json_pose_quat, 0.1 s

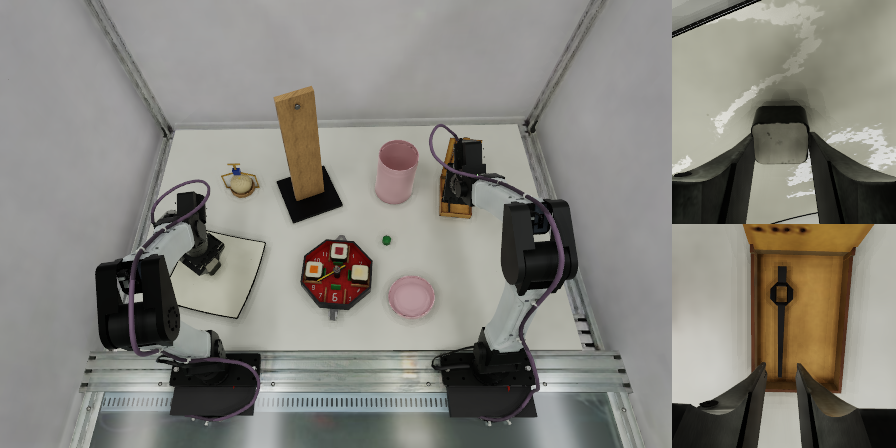R 439 -286 57, 62 -9 -78, -13 -99 1, 21. L 259 358 39, 20 29 -94, 84 -54 1, 41. Camera -160 2 970, 49 3 -87, 0 -100 -3
{"right": {"position": [0.439, -0.286, 0.057], "rotation": [0.025, 0.943, -0.059, 0.328], "gripper": 0.021}, "left": {"position": [0.259, 0.358, 0.039], "rotation": [0.079, -0.863, -0.474, -0.158], "gripper": 0.041}}

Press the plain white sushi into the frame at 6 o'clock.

{"right": {"position": [0.439, -0.285, 0.057], "rotation": [0.025, 0.942, -0.059, 0.329]}, "left": {"position": [0.262, 0.358, 0.070], "rotation": [0.074, -0.862, -0.474, -0.167], "gripper": 0.000}}
